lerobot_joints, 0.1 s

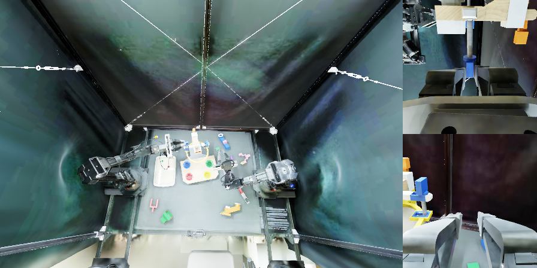R joints 11 6 38 91 -90 -48, 157 -128 223, 98 19 -1, 19 -98 7, 17. L joints 42 -18 54 43 -46 147, 183 104 293, 22 -98 2, 98 22 -1, 9. Camera -218 19 1240, 44 -2 -90, 1 -100 2
{"right_j1.pos": 10.9, "right_j2.pos": 6.4, "right_j3.pos": 38.3, "right_j4.pos": 91.0, "right_j5.pos": -90.2, "right_j6.pos": -48.1, "right_grip.pos": 27, "left_j1.pos": 41.8, "left_j2.pos": -17.9, "left_j3.pos": 54.2, "left_j4.pos": 42.5, "left_j5.pos": -46.1, "left_j6.pos": 146.7, "left_grip.pos": 14}

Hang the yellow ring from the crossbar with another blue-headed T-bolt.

{"right_j1.pos": 10.9, "right_j2.pos": 6.4, "right_j3.pos": 38.3, "right_j4.pos": 91.0, "right_j5.pos": -90.2, "right_j6.pos": -48.1, "right_grip.pos": 28, "left_j1.pos": 41.4, "left_j2.pos": -17.3, "left_j3.pos": 54.7, "left_j4.pos": 41.7, "left_j5.pos": -46.9, "left_j6.pos": 147.7, "left_grip.pos": 0}
